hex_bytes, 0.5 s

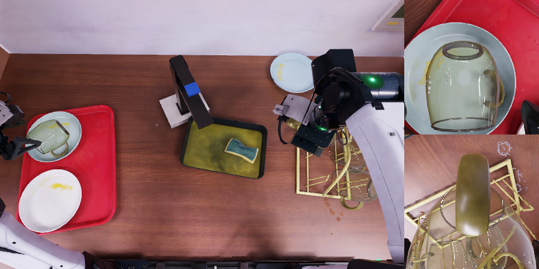R 280 506 208, 25 96 15, 49 -26 83, 91. L -512 586 230, 38 85 36, 71 -1 -71, 95. Camera 707, 0 93 36, 100 0 0

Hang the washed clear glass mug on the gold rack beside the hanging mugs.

6EC8688328BB7206047957FE804805800800800001
